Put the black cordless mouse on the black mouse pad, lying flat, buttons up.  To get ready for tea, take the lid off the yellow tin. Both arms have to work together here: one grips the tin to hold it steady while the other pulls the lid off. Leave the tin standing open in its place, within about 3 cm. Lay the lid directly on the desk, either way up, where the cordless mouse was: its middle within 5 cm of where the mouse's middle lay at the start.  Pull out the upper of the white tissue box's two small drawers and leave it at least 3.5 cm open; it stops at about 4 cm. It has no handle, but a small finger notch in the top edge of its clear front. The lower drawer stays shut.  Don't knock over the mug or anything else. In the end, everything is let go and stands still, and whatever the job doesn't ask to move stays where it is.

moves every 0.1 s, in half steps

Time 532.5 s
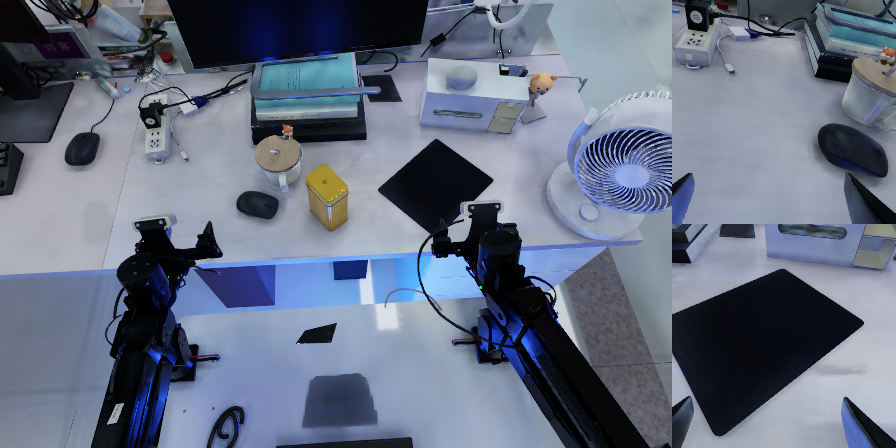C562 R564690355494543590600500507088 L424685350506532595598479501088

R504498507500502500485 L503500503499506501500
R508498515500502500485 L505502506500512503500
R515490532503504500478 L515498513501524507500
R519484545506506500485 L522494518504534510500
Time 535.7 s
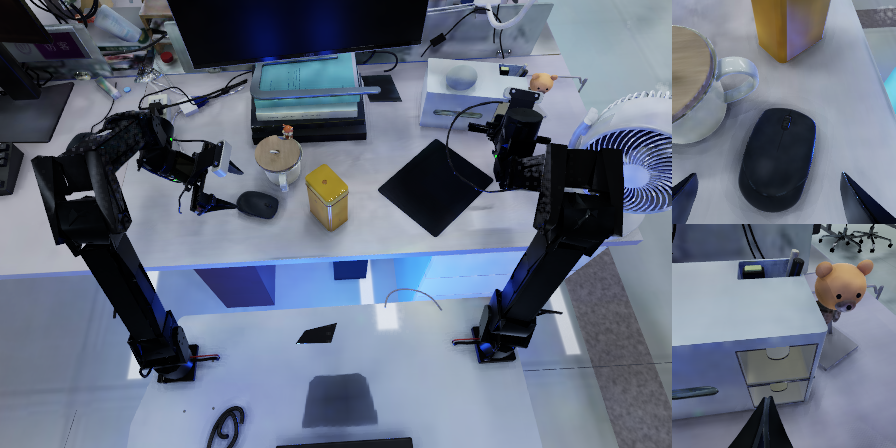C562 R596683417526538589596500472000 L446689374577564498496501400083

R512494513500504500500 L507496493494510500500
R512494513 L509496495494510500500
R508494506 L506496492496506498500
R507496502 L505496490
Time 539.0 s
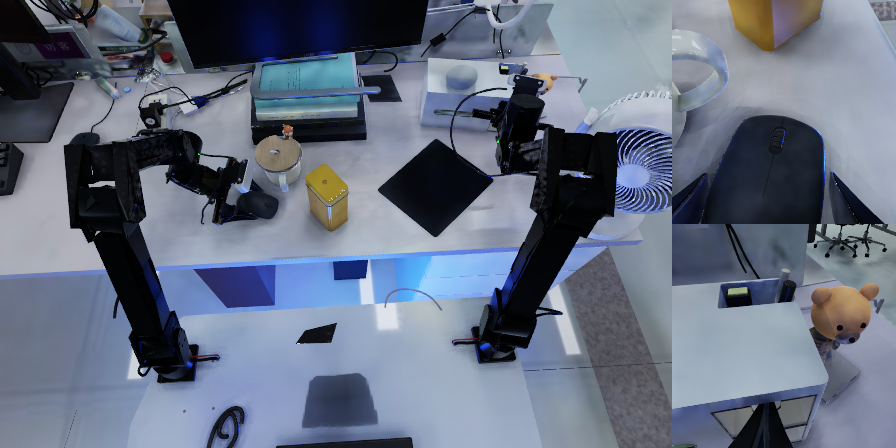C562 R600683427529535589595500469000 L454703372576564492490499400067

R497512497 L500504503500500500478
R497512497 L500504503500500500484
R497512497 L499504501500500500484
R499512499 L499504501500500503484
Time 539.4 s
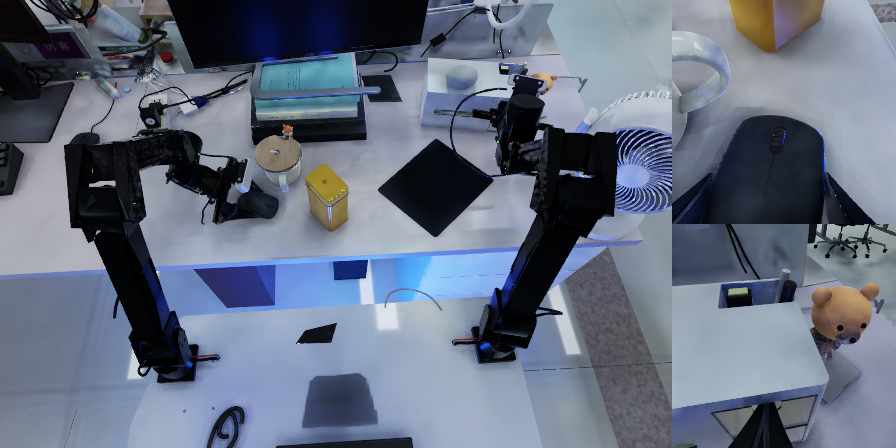C562 R600683427528535589595500469000 L454703373577564492491499400064

R499512499
R497512497
R499510496
R499510496
R499510496
R500510497
R500510497
R500510497
R500510497
R500508497
R500508497
R500508497
R499510493 L499496499
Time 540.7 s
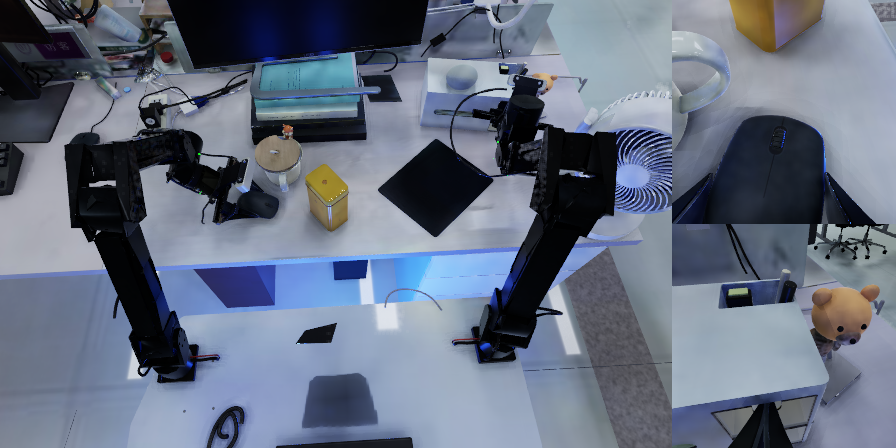C562 R600683427528535589595500470000 L454703373576564492491498400064

R498510489 L499492499
R498510486494500503500 L499478499
R496510484491500502500 L497466500
R495510477480500508500 L499444499
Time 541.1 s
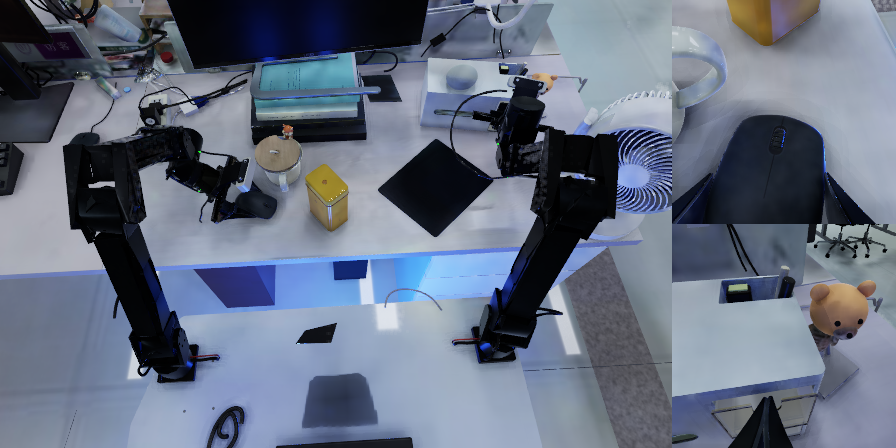C562 R600683425528537589595500470000 L453701372573568490490497401063

R494512473468500510500 L507424499502498490490
R494512470465500513500 L510408499502496487490
R494510467470500511500 L513404496501496489490
R494510467481500509500 L520400498501492489490
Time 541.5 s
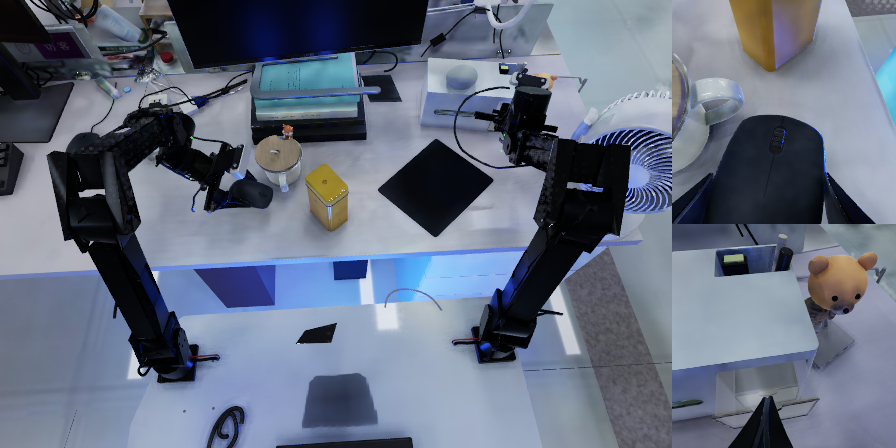C562 R599683420526552581595499470000 L453689373573568492491498400063

R494508470490502504500 L527398500501488489490
R495506480 L527422500499490487490
R495504480 L537426505499484487490
R495504477 L546422506501478486490
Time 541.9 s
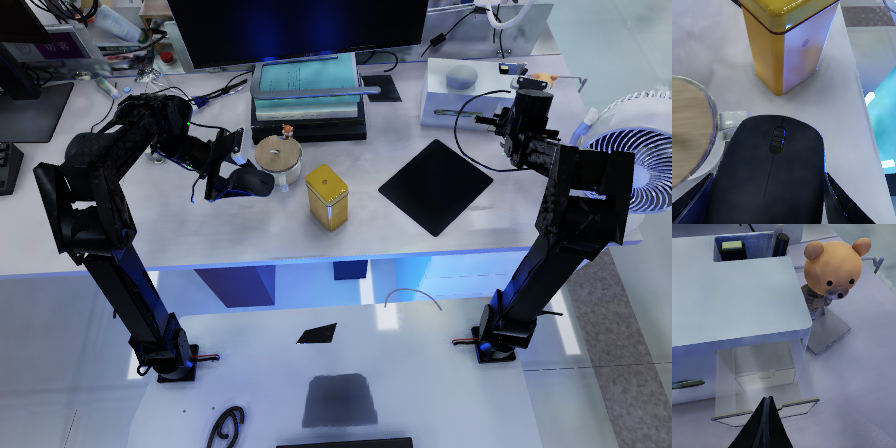C562 R599683417526554580595499470000 L456678373572569498500497400063

R495502480 L545426508503482486490
R496494487 L552434510502480487490
R496484487 L563438510499478487490
R496482490 L559440508503482489490
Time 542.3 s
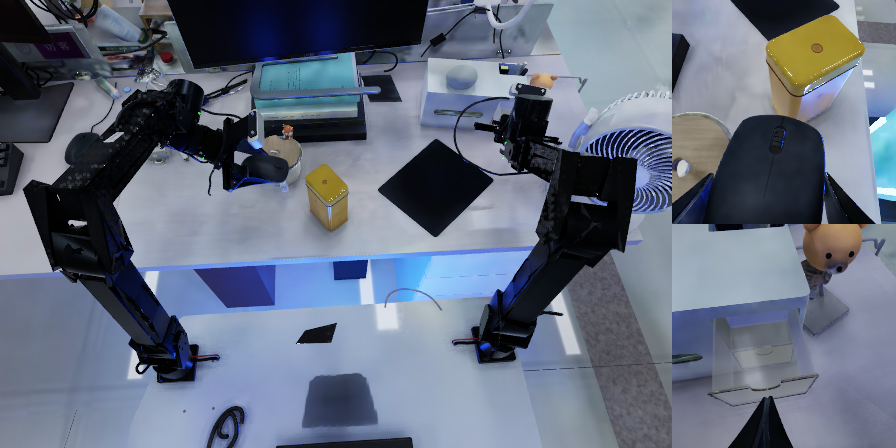C562 R598686412525560576595498470000 L465669375573568507512498401063

R489452499508500500500 L562452511503480489490
R480426505516500499500 L569460510502478490490
R481426506516502499500 L566460510503482489490
R479424503514502498500 L567462512505482487490
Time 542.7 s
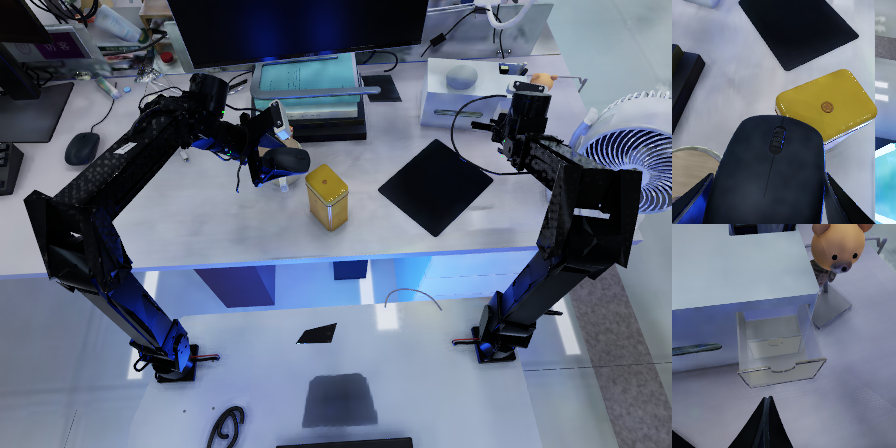C562 R595681410524560576596499471000 L475666376571569516523498403063

R475420499513502499500 L573468512505480490490
R480424502514504498500 L569468510505484490490
R491442508514504498500 L570470512505482490490
R501460513513504499500 L573476515505478490490
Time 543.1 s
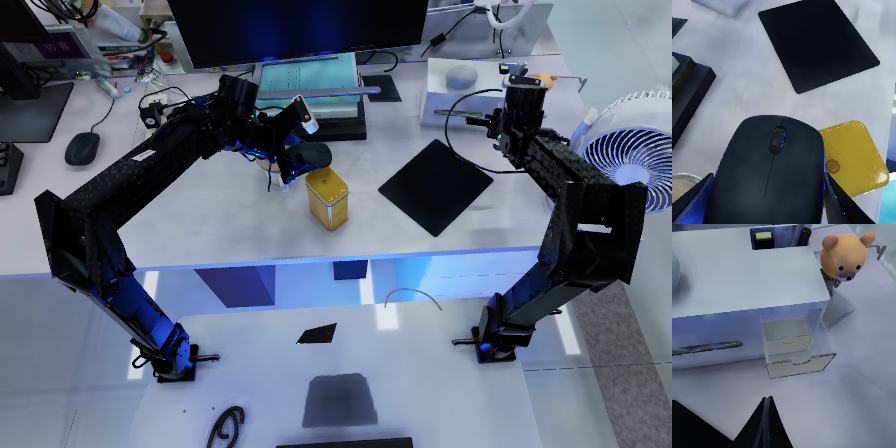C562 R590675408524561575596498471000 L488665378567569527538499408063

R505460514514502501500 L570478512505484490490
R504458516516502499500 L570484512502484490490
R504458516516502499500 L567484515503482492490
R502458517516502499500 L569480513506484489490
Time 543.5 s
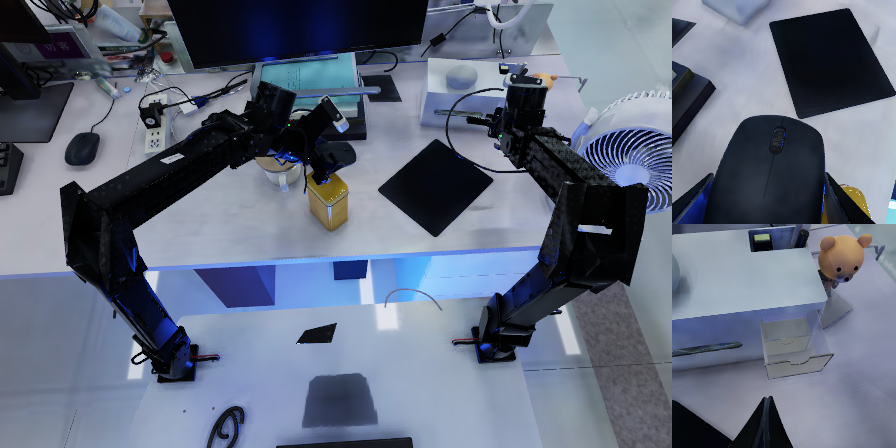C562 R590674408524560576595499470000 L499667380563570535550499413063

R502466514513502499500 L545476511506492489490
R502480509509502498500 L536476510505494490490
R501490504 L536476510505494490490
R501494501 L542478508506494492490
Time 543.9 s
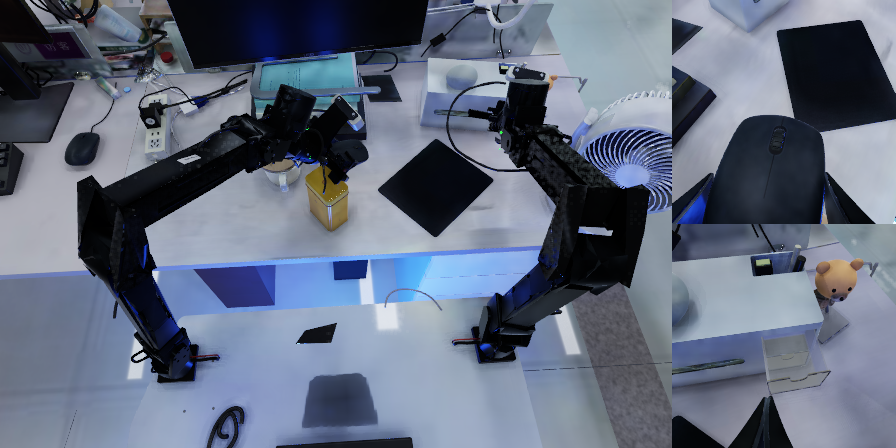C562 R591671409526556579595500469000 L505668381560570540556499417063

L538478506505496490490
L531476507505498490490
L525474507505500490490
L524474505506500492490
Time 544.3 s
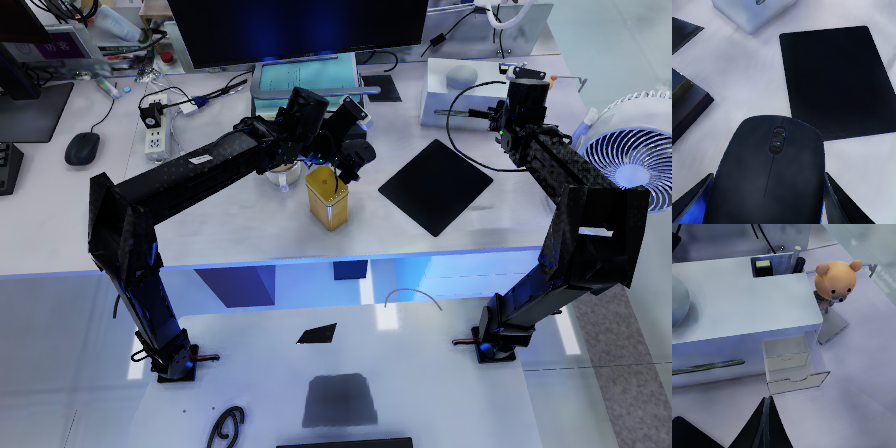C562 R591670409526556579595500469000 L508669382558570542559499419063

L527474506508500490490
L528476504506500489490
L525474504505500490490
L520474504505502490490
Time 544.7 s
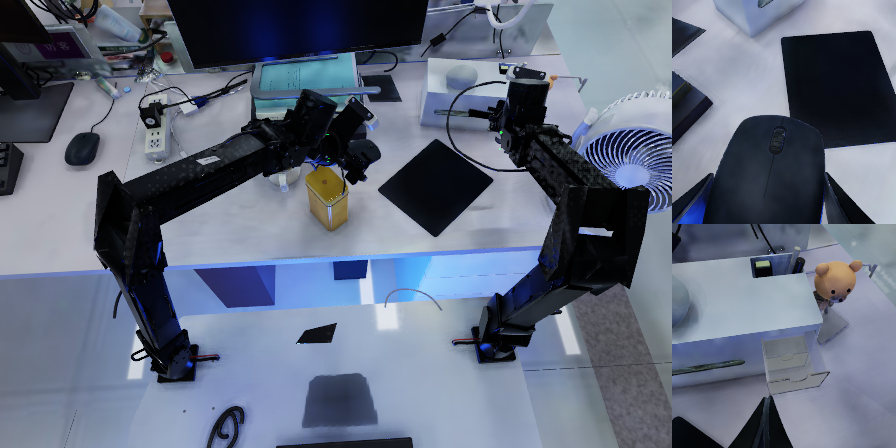C562 R591670409526556579595500469000 L510669382557569544561500421063

L514472503505504490490
L513474502505506490490
L513474502505506490490
L513474502505506490490
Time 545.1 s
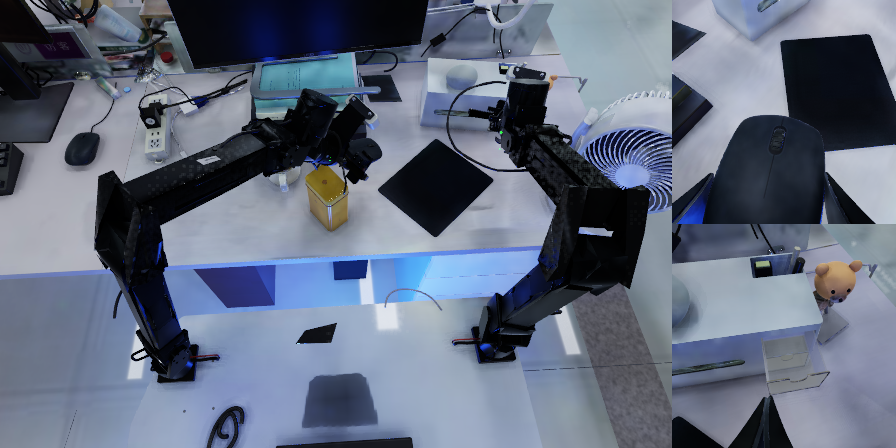C562 R591670409526556579595500469000 L511668382558568545561500421063

L510478502505504493490
L507484502
L504490499
L501492499
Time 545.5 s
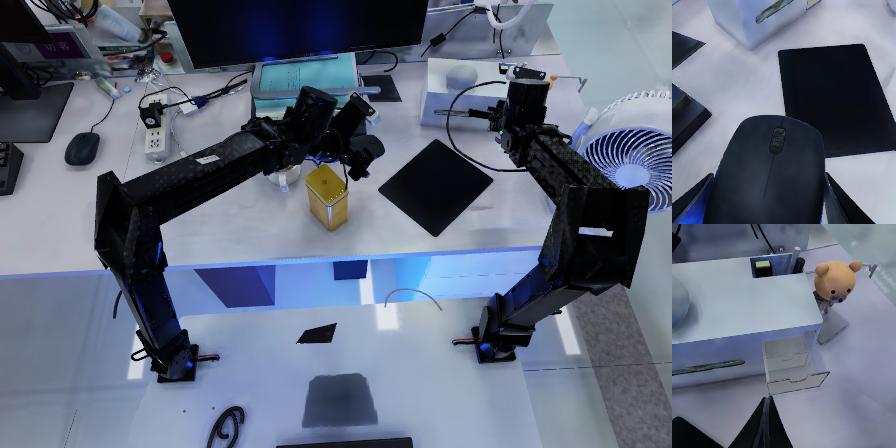C562 R591670409526556579595500469000 L512666383560566545561499420063

L501496499
hold
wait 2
R497500494501498501514 L513508499
R496500487503496500511 L527516500
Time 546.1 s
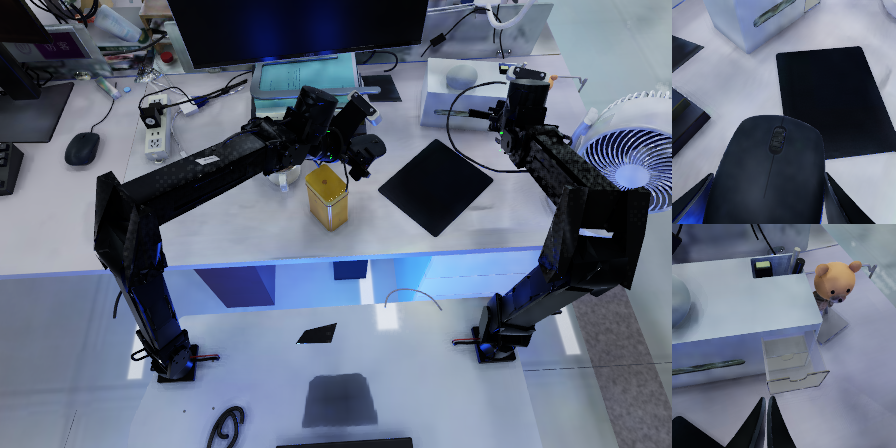C562 R591670409526555579595500469003 L513666382561566545560499420063

R491500476506492500518 L545534502
R490498468507490499510 L555550504
R491498476507492499506 L545542505
R490498474507490499512 L548538505
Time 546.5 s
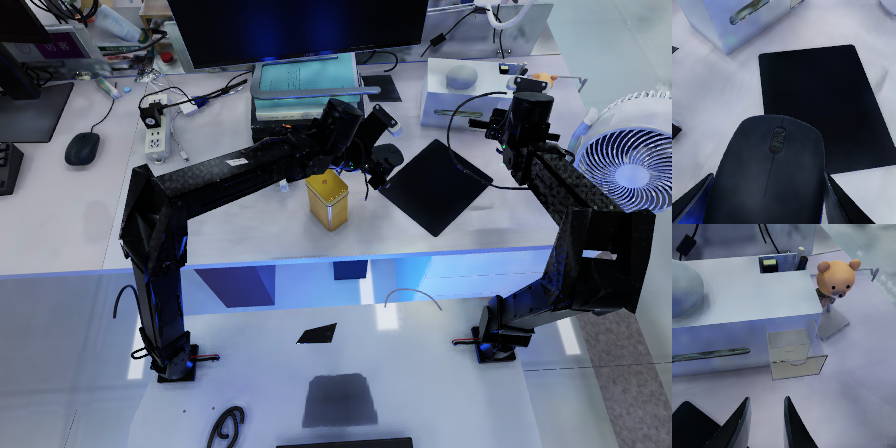C562 R589669403522551583596501474023 L523673382561566544559500419063

R489498467509488498511 L553538508
R490496471507490499507 L548540505
R490496471507490499512 L548544502
R490500466509490498511 L553544508
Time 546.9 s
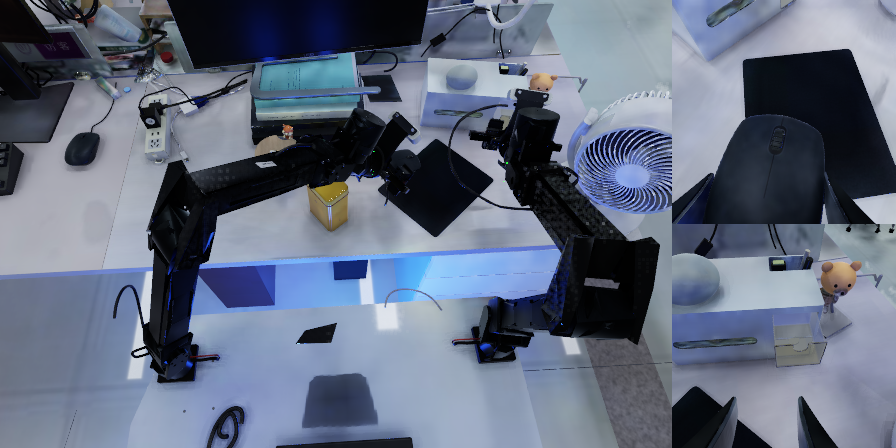C562 R588668398519547586598501478036 L532679382561566544559500419063

R492502470507490499506 L548540505
R493500471507490499512 L548544502
R494500467509488498511 L553542508
R496504469507490499507 L546540506
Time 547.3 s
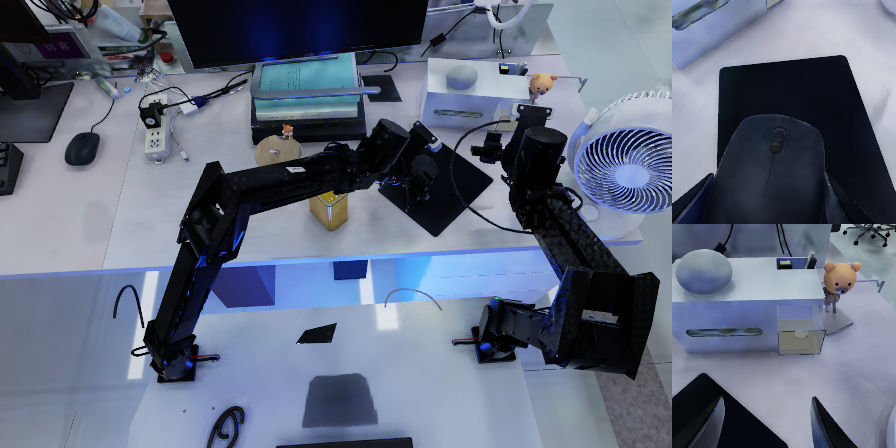C562 R587668391514542589599501483052 L543685383561565545559500419063

R497504467507488499512 L545546505
R497504464509486498511 L547544514
R496504471507488499506 L535538512
R496504474507490499506 L525538513
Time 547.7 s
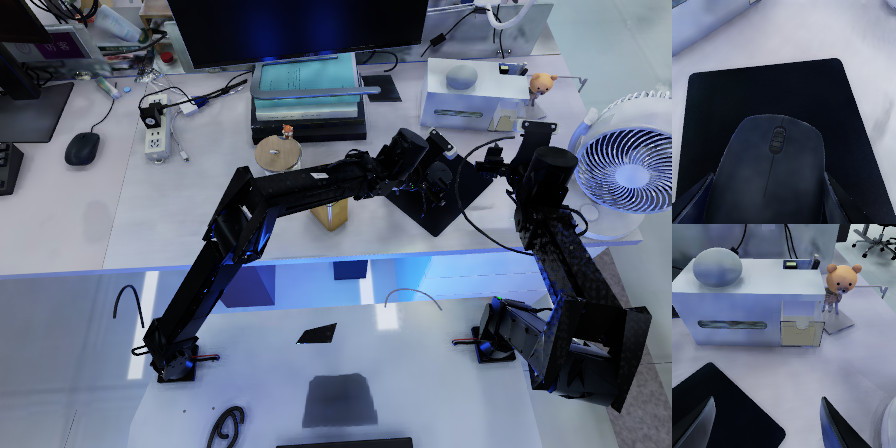C562 R587668385509537592599501489063 L552693384561565544559500419063

R498504474506490497506 L522532518
R497506476504490499500 L519536518
R495504483503492500500 L511532512496496504490
R495504488503494500500 L505530509
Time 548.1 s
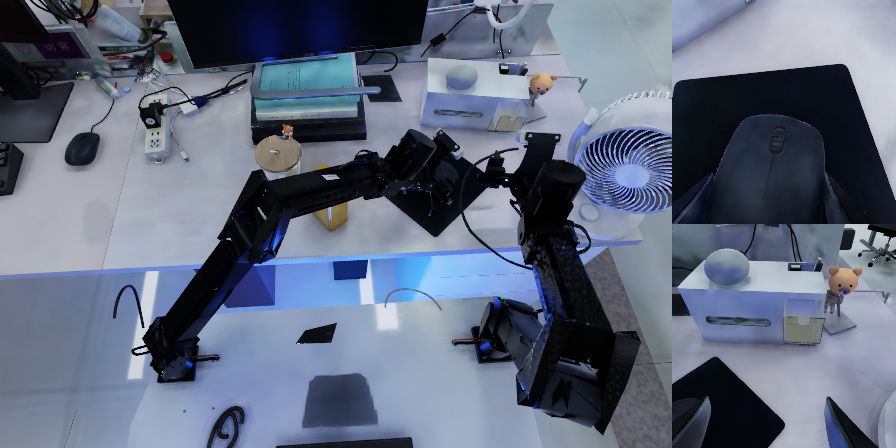C562 R587668380506533594600501493068 L557697387561565544559500419063

R498506491 L504526507
R497506494 L501526507
R497504494500496500500 L501526507
R497506494 L501524507
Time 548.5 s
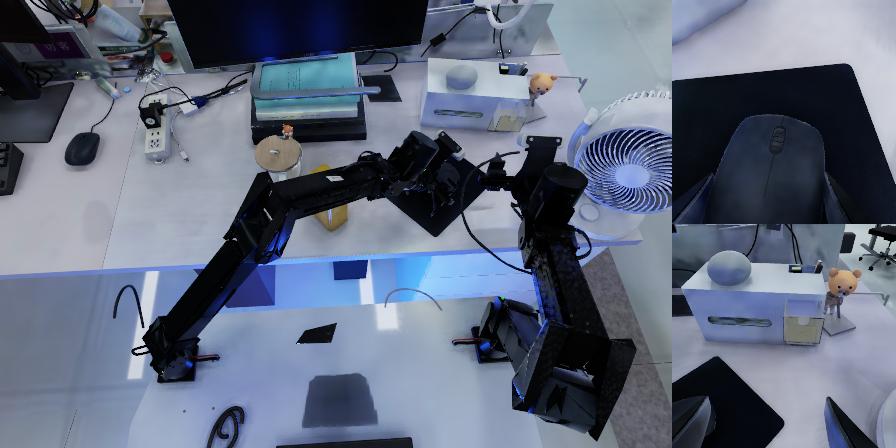C562 R587668379505532595600501494068 L558699388561565544559499419063

R497508494 L498526504
R497506497 L496528504
R497506500 L496520504
R497506500 L496514504
